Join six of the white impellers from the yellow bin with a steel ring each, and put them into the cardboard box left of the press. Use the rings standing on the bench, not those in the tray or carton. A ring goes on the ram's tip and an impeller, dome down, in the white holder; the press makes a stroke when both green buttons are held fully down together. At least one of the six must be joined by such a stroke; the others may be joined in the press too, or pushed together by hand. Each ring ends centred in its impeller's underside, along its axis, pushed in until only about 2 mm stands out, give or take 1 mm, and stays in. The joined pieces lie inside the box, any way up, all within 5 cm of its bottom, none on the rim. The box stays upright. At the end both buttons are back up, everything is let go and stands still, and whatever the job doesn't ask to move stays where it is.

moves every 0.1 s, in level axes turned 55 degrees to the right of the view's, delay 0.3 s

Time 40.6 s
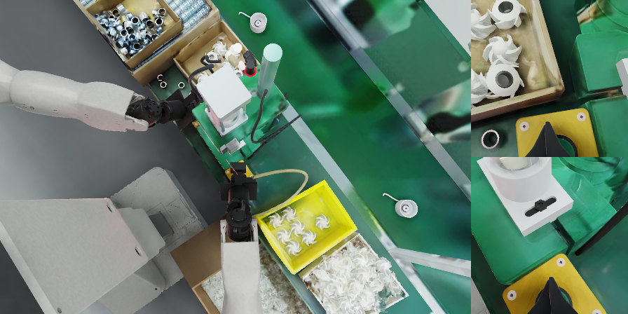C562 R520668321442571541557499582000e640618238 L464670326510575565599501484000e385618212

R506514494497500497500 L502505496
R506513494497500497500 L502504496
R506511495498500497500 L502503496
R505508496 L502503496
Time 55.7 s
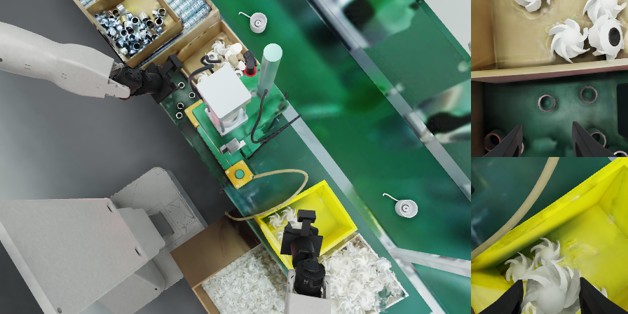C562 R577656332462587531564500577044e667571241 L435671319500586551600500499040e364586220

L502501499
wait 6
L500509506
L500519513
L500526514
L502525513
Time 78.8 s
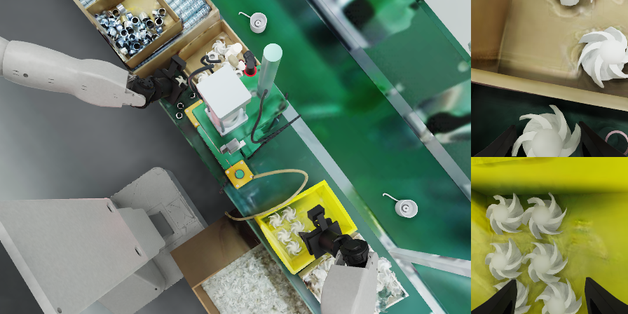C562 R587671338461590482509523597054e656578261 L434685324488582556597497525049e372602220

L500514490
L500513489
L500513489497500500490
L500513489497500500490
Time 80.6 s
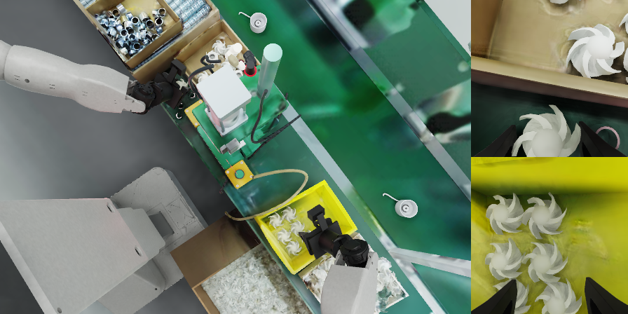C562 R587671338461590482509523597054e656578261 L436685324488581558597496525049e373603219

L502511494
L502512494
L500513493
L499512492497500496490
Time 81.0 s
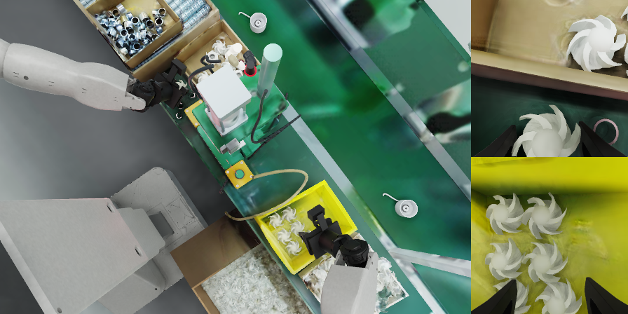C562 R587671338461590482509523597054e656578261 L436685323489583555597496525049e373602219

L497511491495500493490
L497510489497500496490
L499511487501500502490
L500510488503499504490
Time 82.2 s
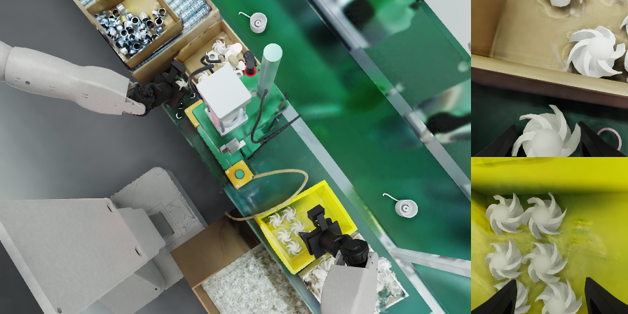C562 R587671338461590482509523597054e656578261 L436685325485578560597499525049e374604219

L498509492491500498490
L499510490497500497490
L501510488503500497490
L501511487
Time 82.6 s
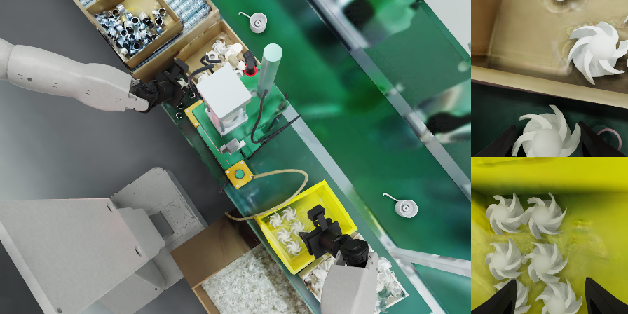C562 R587671338461590482509523597054e656578261 L436685325486583554597500525049e374604220

L501511486
L500511488496500500490
L501511488496500500490
L501511488496500500490
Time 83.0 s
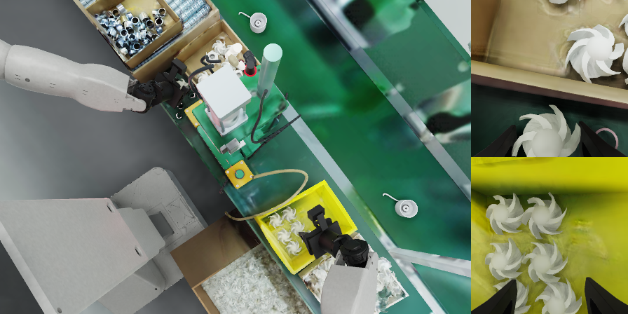C562 R587671338461590482509523597054e656578261 L436685325489581558597495525049e373603219

L500510488496500500490
L500510489496500500490
L500510489496500500490
L500510489496500500490
L500510489496500500490
L500510489496500500490
L500510489497500500490
L500510489497500500490
L500510489496500500490
L500509490496500500490
L499501497498500501490
L498491505501500501490
L498490504
L499490503
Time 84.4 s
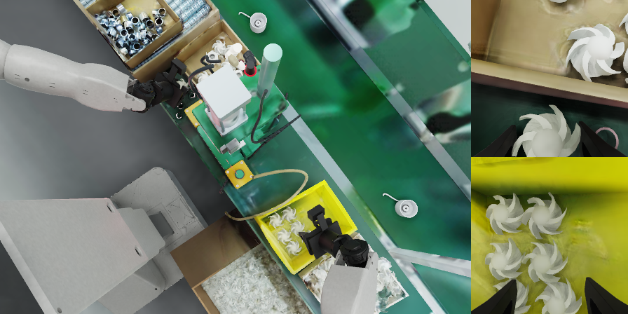C562 R587671338461590482509523597054e656578261 L436685325489581558597495525049e373603219

L499493503
L499494504
L499495504
L499495503
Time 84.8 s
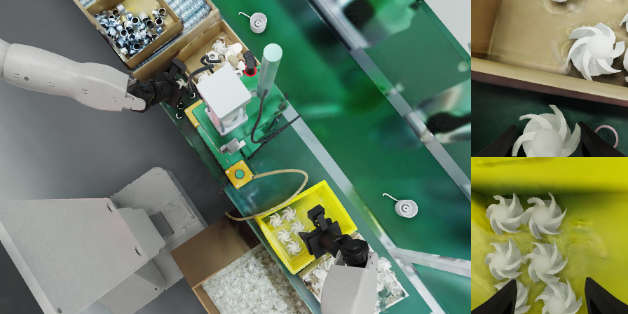C562 R587671338461590482509523597054e656578261 L436685324489581557597495525049e373603219

L499495503
L499495504
L499497503
L500498502
hold
L501503500
L501506499501500501490
L502509497
L503511493499500500490
L503512491
L502510492498500500490
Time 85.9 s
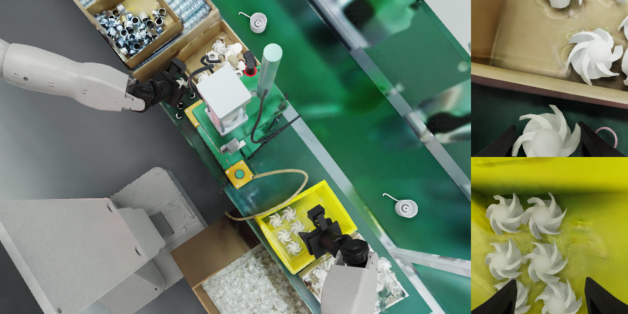C562 R587671338461590482509523597054e656578261 L436684325488580558597496525049e373603219

L502511492
L503513492497500499490
L503514491496501499490
L502515490496500499490
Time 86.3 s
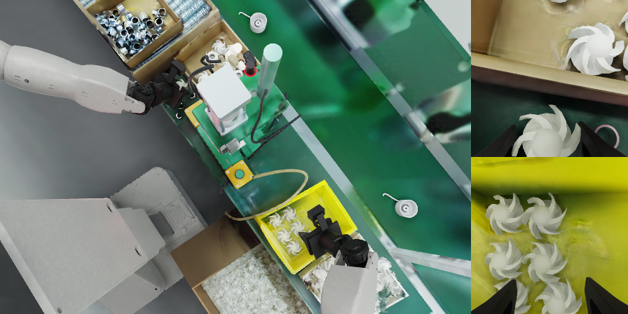C562 R587671338461590482509523597054e656578261 L436685324487580559597497525049e373603219

L501514490496500499490
L501514490496500499490
L501514490496500499490
L501514490496500499490
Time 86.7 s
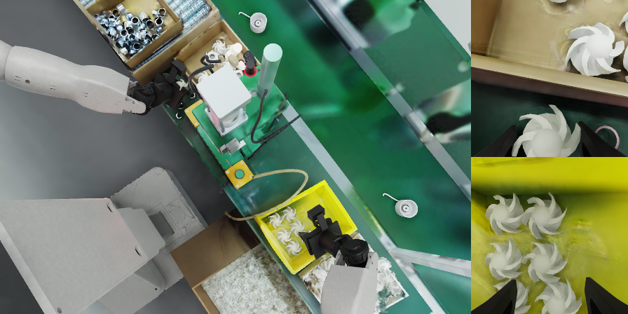C562 R587671338461590482509523597054e656578261 L436685325487580559597497526049e373604219

L501514490496500500490
L501514490496500500490
L501514490496501499490
L501514489496501499490
L501514489496501499490
L501514489496500500490
L501514489496500500490
L501514489496500500490
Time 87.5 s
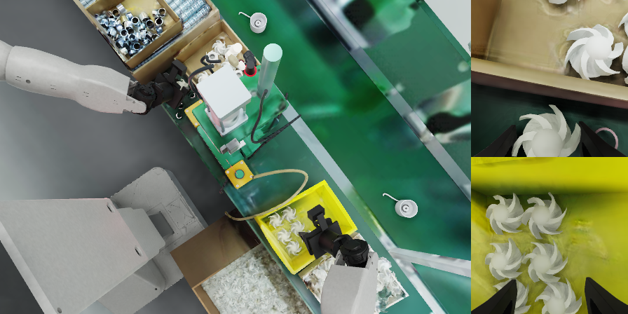C562 R587671338461590482509523597054e656578261 L436685325487580559597496525049e374604219

L501514489496500499490
L501514489496500499505
L501514489496500500500
L501514489496500500500
L501514489496500499500
L501514489496501499500
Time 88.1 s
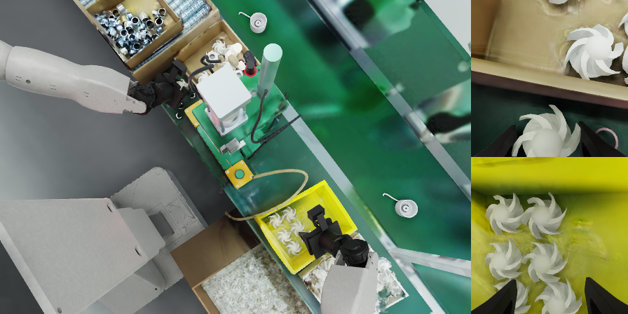C562 R587671338461590482509523597054e656578261 L436685325487580559597497526049e374604219

L501514489496501499500
L501514489496500500500
L501514489496500500500
L501514489496500499500
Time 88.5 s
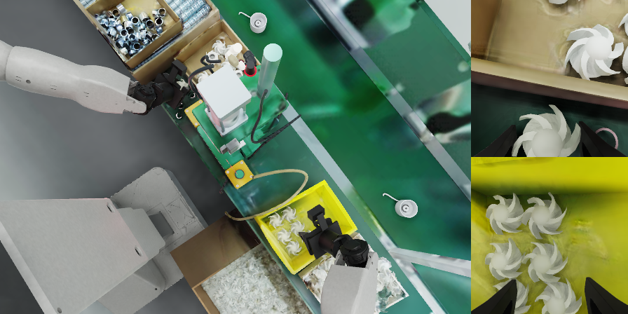C562 R587671338461590482509523597054e656578261 L436685325487580559597497526049e374604219

L501514489496501499500
L501514489496500500500
L501514489496500500500
L501514489496500500500
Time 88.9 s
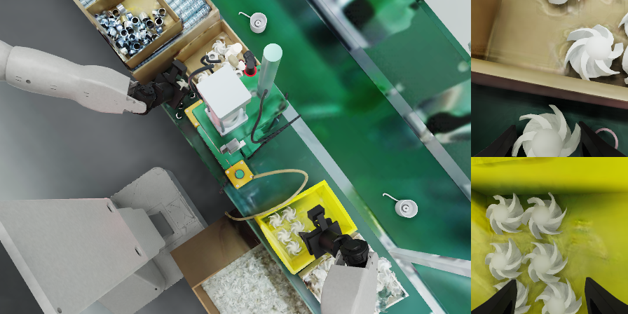C562 R587671338461590482509523597054e656578261 L436685325487580559597497526049e374604219

L501514489496501499500
L501514489496501499500
L501514489496500499500
L501514489496500500500
L501514488496500500500
L501514489496500499508
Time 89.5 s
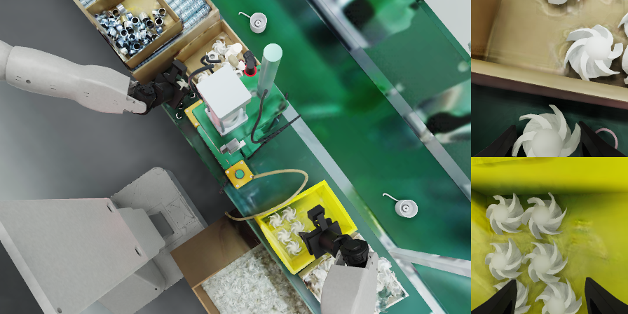C562 R587671338461590482509523597054e656578261 L436685325487580559597497525049e374604219

L501514489496500499500
L501514488496500500500
L501514488496500500500
L501514489496500499500
L501514489496501499500
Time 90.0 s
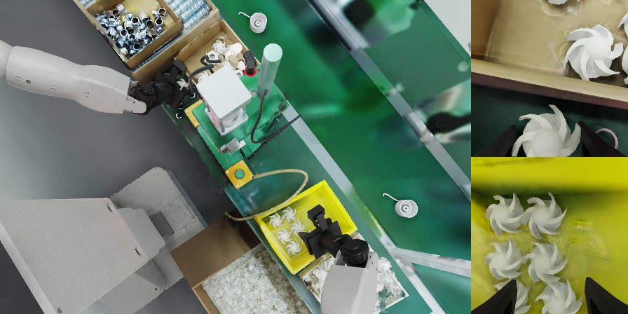C562 R587671338461590482509523597054e656578261 L436685325487580559597497526049e374604219

L501514488496500500500
L501514488496500500500
L501514489496500499500
L502514489496500499500
L501514488496500500500
L501514488496500500500
L501514489496501499500
L502514489496501499500
L501514489496500500500
L501514489496500500500
L501514489496500499500
L501514488496500499500
L501514488496500500500
L501514489496500500500
L501514489496500499500
L502514489496501499500
L501514488496500500500
L501516487496500499500
L501518486496500499500
L501519485495500499500
L502521483494501500500
L502521483494501500500
L504519481494501499495e502503496
L503516484495500499495
L503516485495500499495
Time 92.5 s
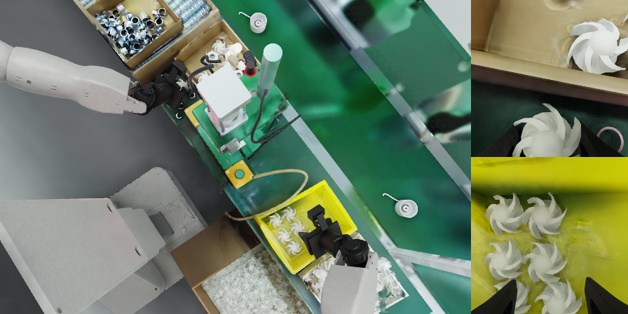C562 R587671338461590482509523597054e656578261 L436687324487580558597497526046e374604219

L501506491497500499508
L499497497498500499500
L499498497
L500501497
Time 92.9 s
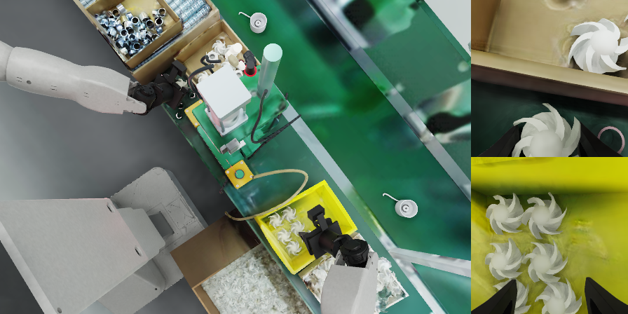C562 R587671338461590482509523597054e656578261 L436687324487580558597497526045e374604219

hold
hold
hold
L501499499500501500514
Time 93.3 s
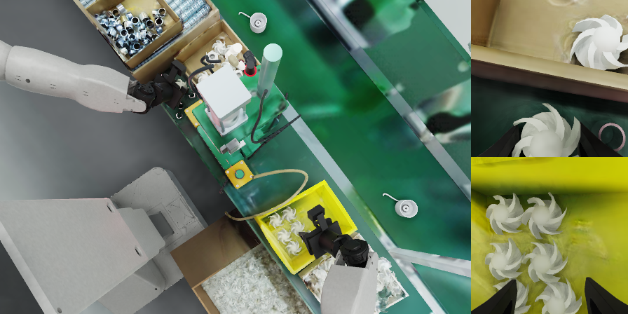C562 R587671338461590482509523597054e656578261 L436687324488582557596497526045e374604219

L501498499500500500508
L499492502499500502500
L498487506498500502500
L498489507499500501495
L499493506501500501495
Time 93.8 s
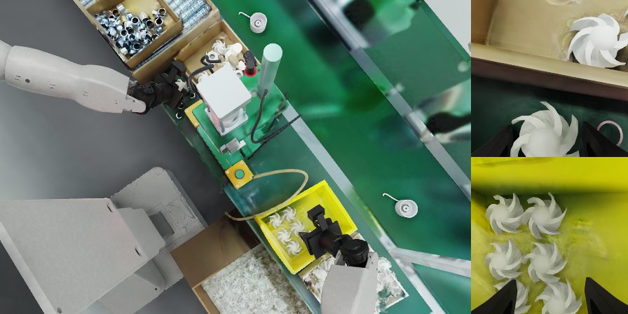C562 R587671338461590482509523597054e656578261 L436686323488582556597497526054e373604219

L498497503501500501495
L499499501500500500495
L499499501500500500495
L499499501500500500495
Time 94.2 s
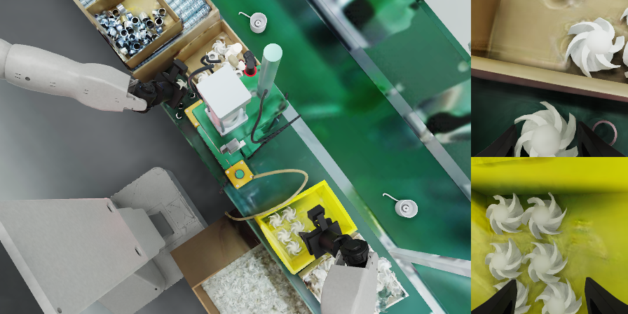C562 R587671338461590482509523597054e656578261 L436684324487583554597499525048e373603220

L499499501500500500495
L499499501500500500495
L500499501500500500508
hold
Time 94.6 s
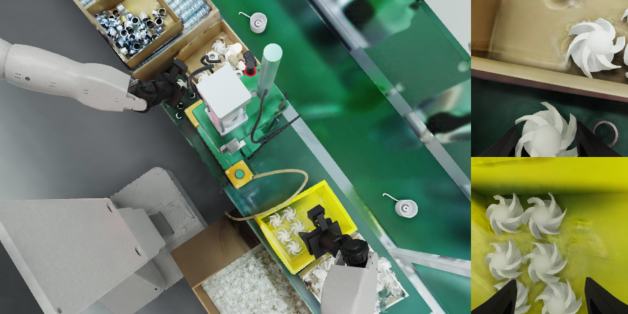C562 R587671338461590482509523597054e656578261 L436684324487583554597499525045e373603220

hold
hold
hold
L500501499502500497500
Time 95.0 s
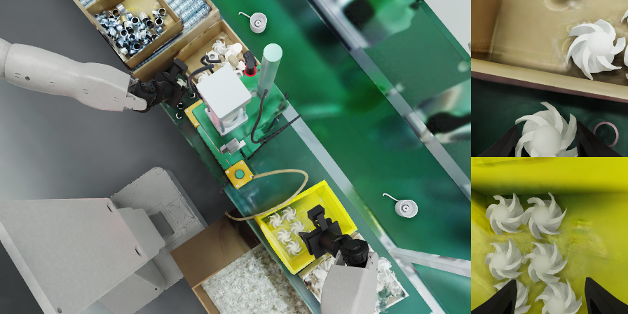C562 R587671338461590482509523597054e656578261 L436684324487583554597499525045e373603220

L501501498504500493500
L500507495502500495500
L498515489
L501513492498499500500
L503512493
L503514491497500499500
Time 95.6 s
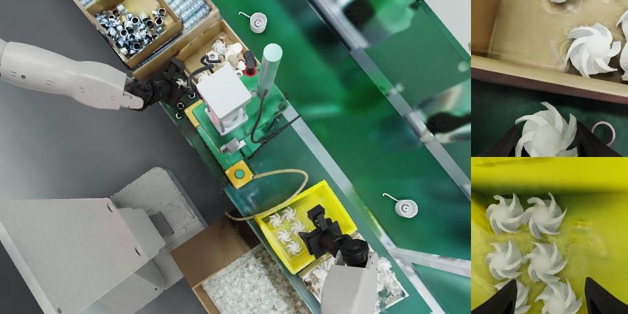C562 R587671338461590482509523597054e656578261 L436684324491582557597493525045e372601218

L502516489496500499500
L502517487496500499500
L502518486496500499500
L502519485495500499500
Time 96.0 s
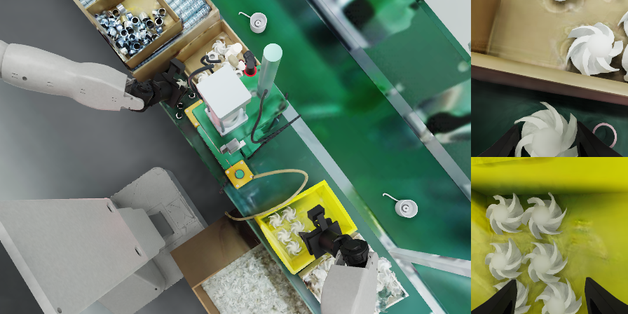C562 R587671338461590482509523597054e656578261 L436685324491581558596493525045e372602218

L502521484495500499500
L502521484495501499500
L503520484495501499500
L499510489496500500500
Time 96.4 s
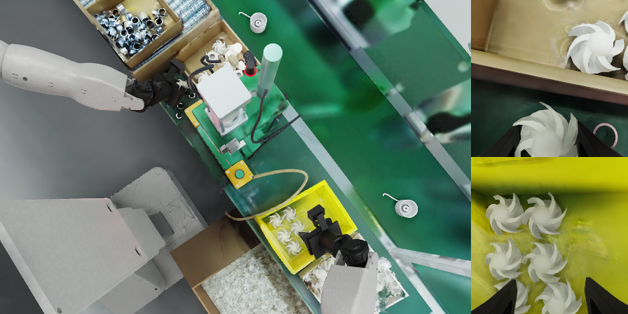C562 R587671338461590482509523597054e656578261 L436685324491581558596492526045e373602218

L496501495497500501500
L497502495497500501500
L500503495
L500504495
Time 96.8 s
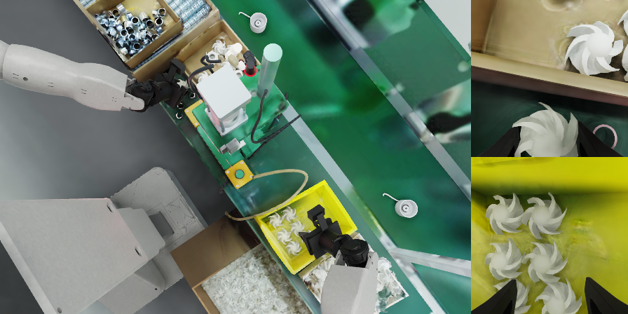C562 R587671338461590482509523597054e656578261 L437686324492581558596492525045e373603218

L500504495
L500504495
L500504496
L500504496
L500504496
L500503497
L500503497
L500503497
L500503497
L500502498
L499502498
L499502498
L500502498
L500502498
L500502498
L500502498
L500502498
L500502498
L500499499494500496500
L500496500489500493500
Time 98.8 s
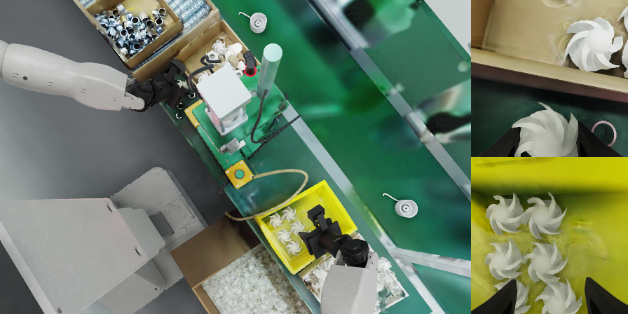C562 R587671338461590482509523597054e656578261 L437686324492582557596492525045e372602218

L500488502488500492500
L498479505491500494500
L500479499496500496500
L501481494
L505485489503500499500
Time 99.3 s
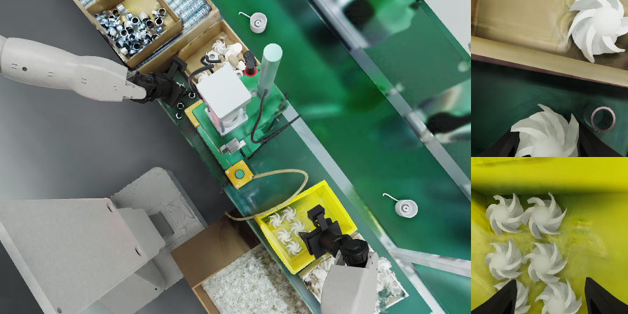C562 R587671338461590482509523597054e656578261 L438686320500591541596488527046e371600219

L505488487
L503489493503499500500
L502489498504499500500
L502488505504500500500e495490505
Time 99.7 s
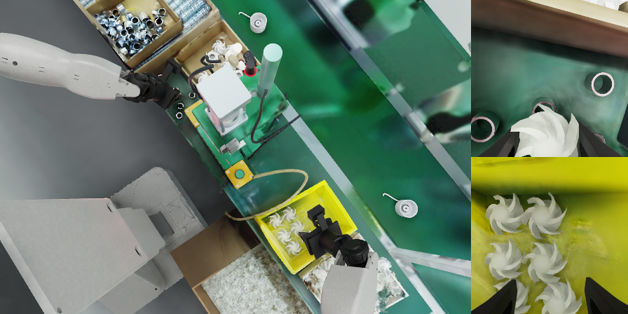C562 R587671338461590482509523597054e656578261 L439683313503593537595486527046e368596218

L502487508504500500500e495490507
L499485515505500500500
L499482522507499500500
L498485518506499500500
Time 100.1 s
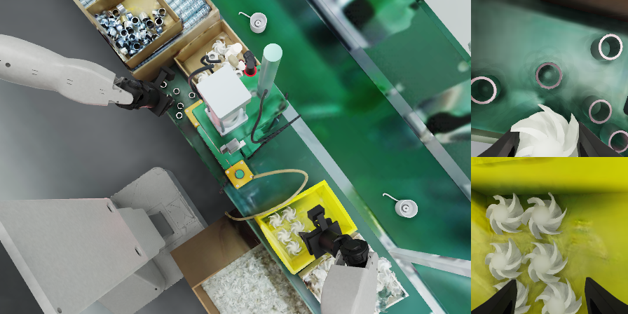C562 R587671338461590482509523597054e656578261 L440685305502594534595488527046e367593217

L501488514505500500500
L500488514504500500500
L500491511503500500500
L500494507
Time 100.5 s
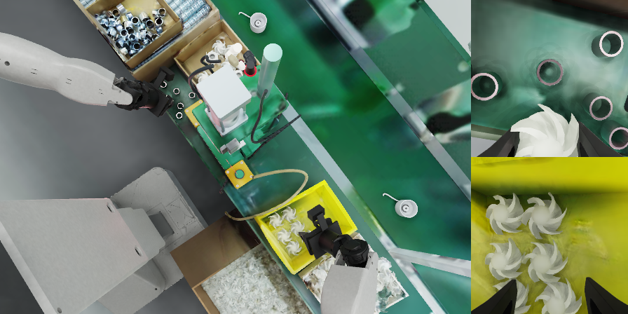C562 R587671338461590482509523597054e656578261 L440684306502594535595488528046e366592217

L501498502
hold
hold
hold
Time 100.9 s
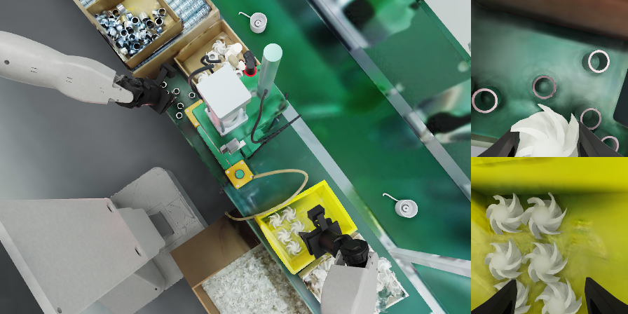C562 R587671338461590482509523597054e656578261 L440681309502592538595487527046e366592218

L500501503505500503490
L501503505510500505490
L501504504510500505490
L502507498507501505490
L501506503505501503490
L498504509503500502490
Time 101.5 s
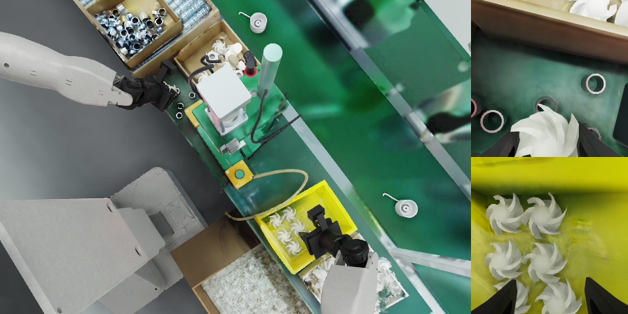C562 R587671338461590482509523597054e656578261 L438679314497587548596489526045e367592218

L499504507
L499503506
L500502503
hold
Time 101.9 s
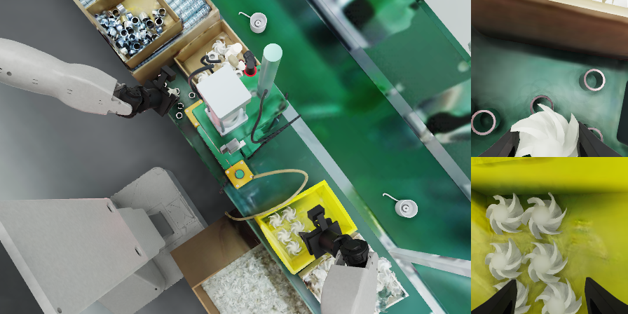C562 R587671338461590482509523597054e656578261 L439682314494585553597491524045e368595217

hold
hold
hold
hold
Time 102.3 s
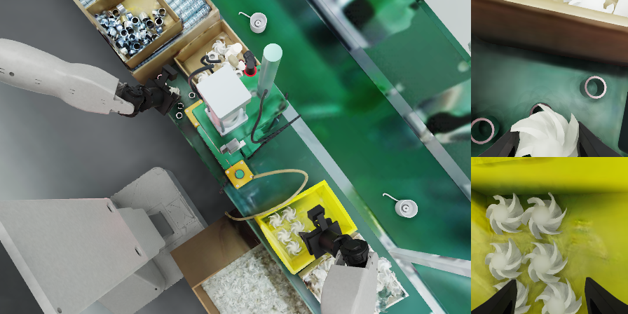C562 R587671338461590482509523597054e656578261 L439682315494584553597491524045e368596217

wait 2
L498502501
L496504502
L496504503
L498504504
L500504507
L500505509
L498505507496500499490
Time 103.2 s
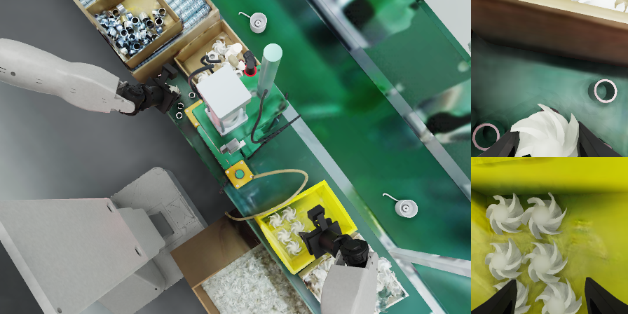C562 R587671338461590482509523597054e656578261 L437684315493585553597492525045e369596218

L498503505492500498490
L499501503487500496490
L500502501485500496490
L499501501491499498490
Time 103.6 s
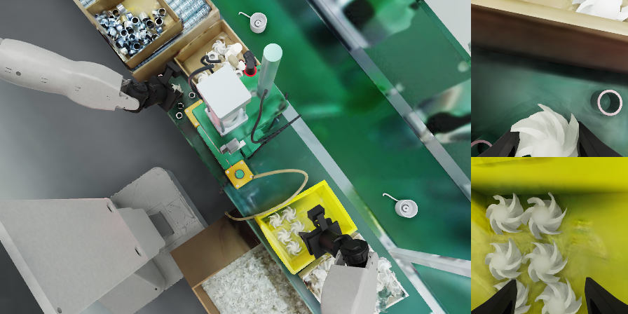C562 R587671338461590482509523597054e656578261 L437686318494586550597492524045e370598219

L500500502
hold
L501501498
hold
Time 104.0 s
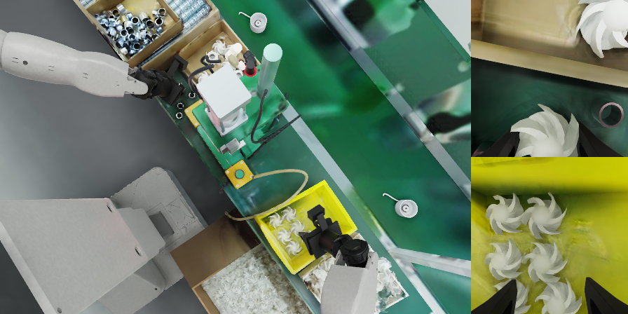C562 R587671338461590482509523597054e656578261 L436685320498593537596491526045e370598222

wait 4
L499501500
L499502500
L499501500500500499516
L500501500500500499516
L499500500500500500513
hold
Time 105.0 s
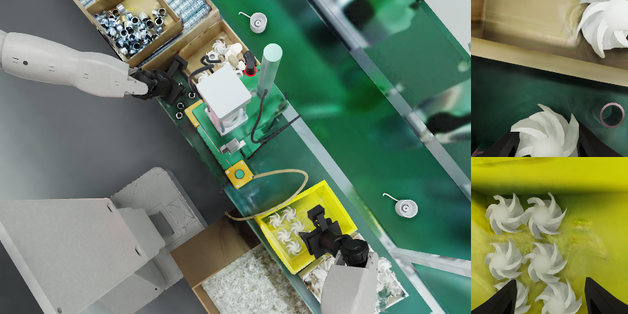C562 R587671338461590482509523597054e656578261 L436686319498593537596492526046e370598222

hold
hold
hold
L501488499501503501500
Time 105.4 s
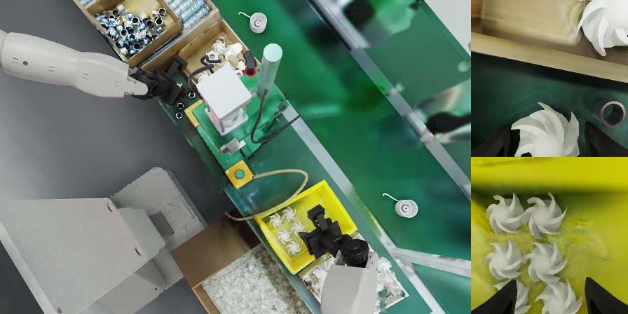C562 R587671338461590482509523597054e656578261 L436686319498593537596492526060e370598222

L501476497503506501500
L500473494506512503500
L495478491507516504500
L494483489508519505500
L494486486508521506500
L495489488506517505500
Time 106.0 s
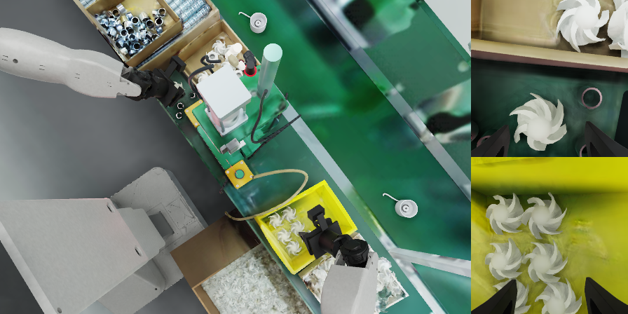C562 R587671338461590482509523597054e656578261 L437678319501590543599492515060e367592221

L495491492505512503500
L495497497503508502500
L496503497502506502500
L500506498
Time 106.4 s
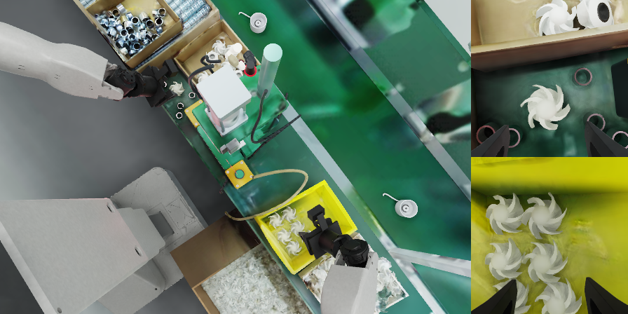C562 R587671338461590482509523597054e656578261 L436673315507586551599498489060e362582218

L503507498
L502504499
L502502499
hold
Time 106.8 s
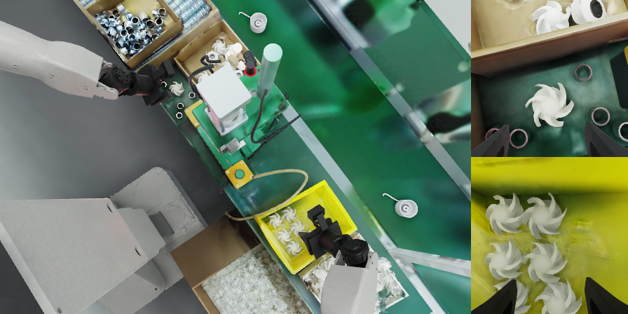C562 R587671338461590482509523597054e656578261 L435673314509584553598501482060e361579217

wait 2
L500509507502500499500
L500517515505500499500
L501522515504499499500
L505521510503499498500
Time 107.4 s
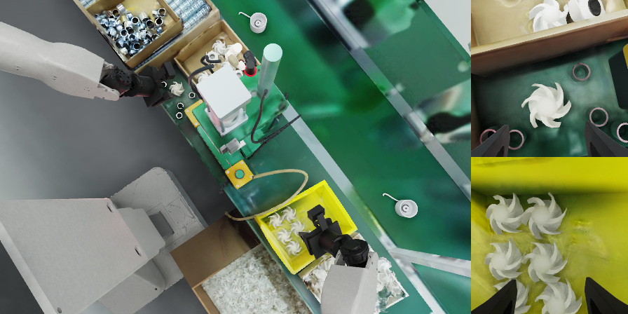C562 R587671338461590482509523597054e656578261 L435674315510584554598500482060e361580217

L504516507
L502513504
L501509502
L501506501
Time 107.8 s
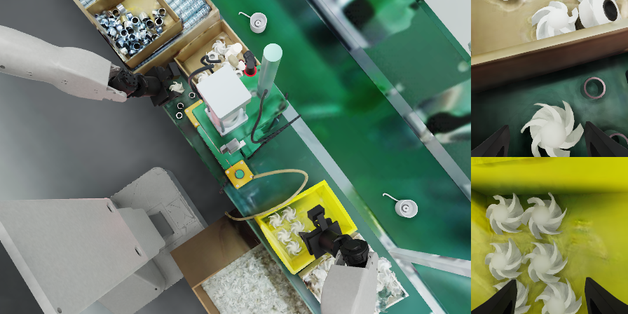C562 R587671338461590482509523597054e656578261 L435682320510581558598500482060e364587218

L501503501500500500460
L502501500500500500460
L501500500500500500460
L501500500500500500460
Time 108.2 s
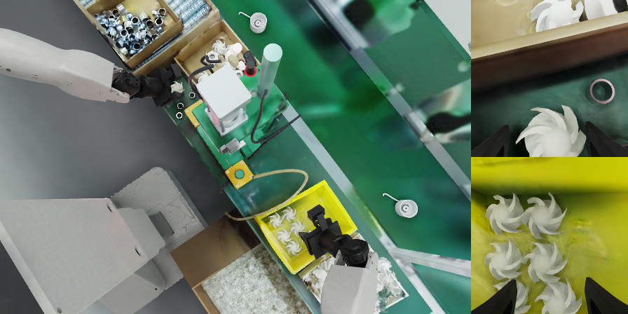C562 R587671338461590482509523597054e656578261 L435685320510581558598500483056e365589218

L501500500500500500460
hold
hold
hold
